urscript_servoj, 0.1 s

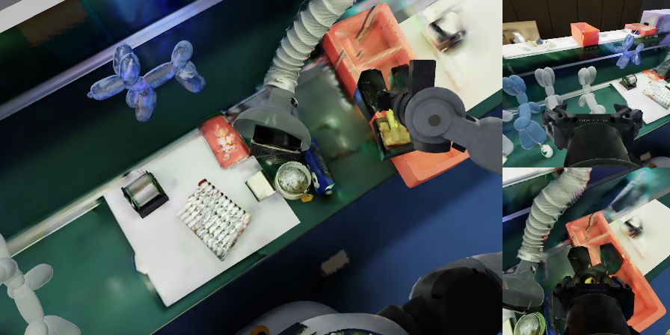R joints -152 11 109 129 136 -23 68, 381 -489 220, 46 -30 -83, -55 -83 0, 33. L joints 143 -52 -113 -121 -53 35 51, 303 463 297, 75 -30 -59, -38 -93 0, 102. Camera 108 46 1233, 28 -18 -94, -55 -84 0
servoj([-2.6567, 0.1976, 1.9103, 2.2447, 2.3762, -0.4039, 1.1915]) # right
rq_move(173) # right
servoj([2.4922, -0.9112, -1.9749, -2.1196, -0.9207, 0.6030, 0.8888]) # left
rq_move(0) # left

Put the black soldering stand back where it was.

servoj([-2.6604, 0.1510, 1.9040, 2.3019, 2.3991, -0.3577, 1.2304]) # right
rq_move(255) # right
